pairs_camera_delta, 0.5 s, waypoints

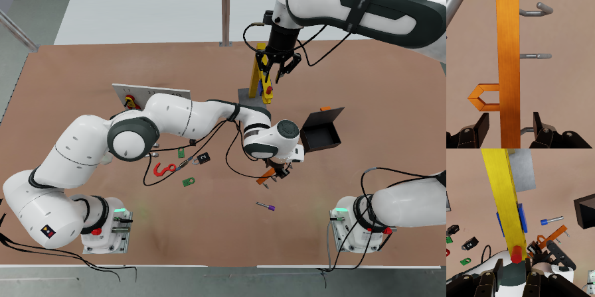R 162 -232 677, -4 58 82, 99 12 -4, 32. L 228 102 940, 9 47 88, 61 67 -42, 59. Camera 935, -1 -36 -93

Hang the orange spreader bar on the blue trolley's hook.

R: position x=+0 y=+0 z=+0 rotation rx=+0.1 ry=+0.0 rz=+0.0 grip=+1 | L: position x=+0 y=-8 z=-17 rotation rx=+0.1 ry=+0.2 rz=-0.5 grip=-59
